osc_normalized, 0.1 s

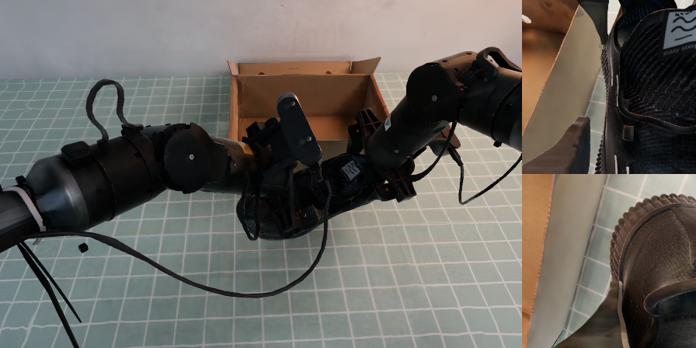R 349 -138 148, 25 11 -96, -91 -30 -27, 74. L 296 -28 203, 38 -64 -67, -92 -29 -25, 100. Camera 20 33 563, 62 0 -78, -1 -100 -1

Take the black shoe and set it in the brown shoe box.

[0.000, 0.000, 0.000, 0.000, 0.000, 0.000, 0.35, 0.028, -0.053, -0.049, 0.000, 0.000, 0.000, -1.00]
